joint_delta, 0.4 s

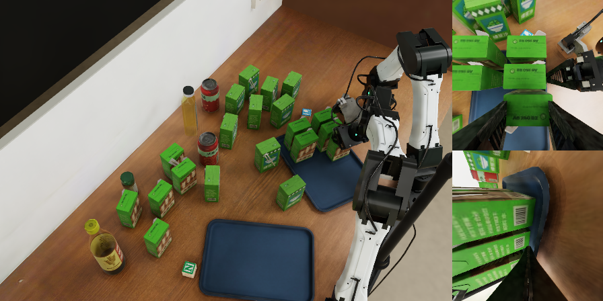R joints -45 125 57 -58 -56 -43, 251 -304 20, 34 81 -48, -17 -44 -88, 0. L joints -71 129 105 -40 -20 -36, 236 -236 106, 46 -28 -85, -49 -87 2, 53. Camera 78 580 1101, 33 -47 -82, -82 -58 0

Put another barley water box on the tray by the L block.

R497501494511542505500 L501502481502499508478
